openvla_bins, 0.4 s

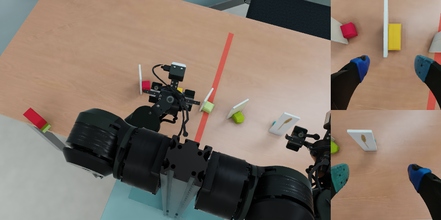R 390 74 785, 23 -24 94, 94 32 -14, 74. L 23 -51 937, 6 -17 98, 97 23 -2, 58. Camera 970, 0 -40 -92

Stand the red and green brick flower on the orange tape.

128 128 128 128 128 128 199 90 134 123 130 119 103 155
